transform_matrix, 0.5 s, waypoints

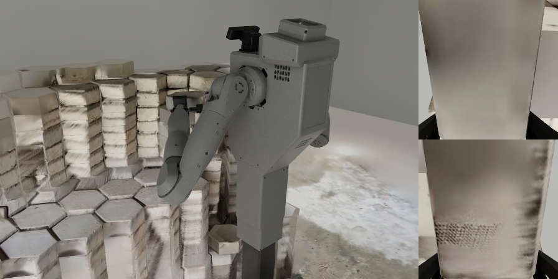R 437 -26 1367, 79 61 -7, 6 3 100, 74. L 429 150 1366, 81 -58 -8, -9 2 -100, 74. Camera -1037 1148 1836, 73 -59 -34, -63 -78 0
right matrix: -0.611 0.064 0.789 0.437 0.791 0.026 0.611 -0.026 0.019 0.998 -0.067 1.367; gripper: 0.074
left matrix: -0.575 -0.086 0.814 0.429 -0.817 0.020 -0.576 0.150 0.033 -0.996 -0.082 1.366; gripper: 0.074

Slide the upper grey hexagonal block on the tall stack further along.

right matrix: -0.610 0.067 0.789 0.438 0.792 0.025 0.610 -0.026 0.021 0.997 -0.068 1.367; gripper: 0.032
left matrix: -0.574 -0.090 0.814 0.431 -0.818 0.022 -0.575 0.150 0.033 -0.996 -0.086 1.367; gripper: 0.034
